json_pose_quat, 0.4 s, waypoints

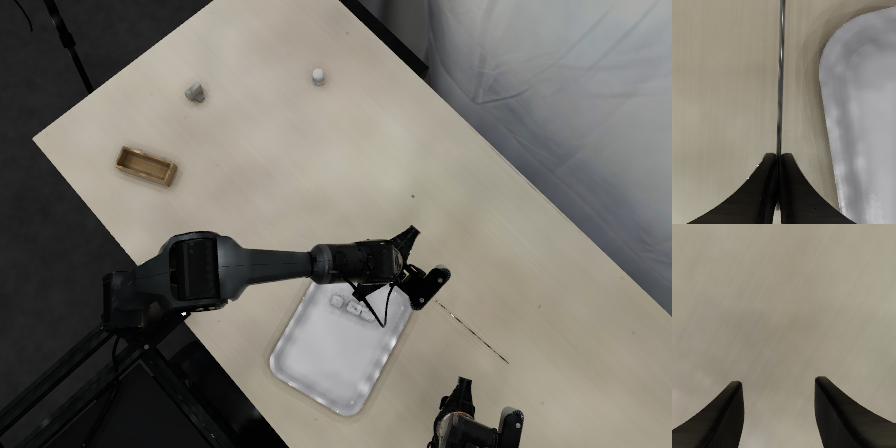R 270 -227 96, 6 -9 -99, -86 -51 0, 39. L 398 39 73, 30 -9 -95, -95 -8 -29, 1. Camera 221 10 1023, 15 17 -97, 73 -68 0
{"right": {"position": [0.270, -0.227, 0.096], "rotation": [0.024, 0.867, -0.495, 0.047], "gripper": 0.039}, "left": {"position": [0.398, 0.039, 0.073], "rotation": [0.070, -0.722, 0.674, -0.144], "gripper": 0.001}}

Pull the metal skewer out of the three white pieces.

{"right": {"position": [0.270, -0.228, 0.096]}, "left": {"position": [0.437, -0.015, 0.068], "rotation": [0.082, -0.704, 0.688, -0.155], "gripper": 0.000}}
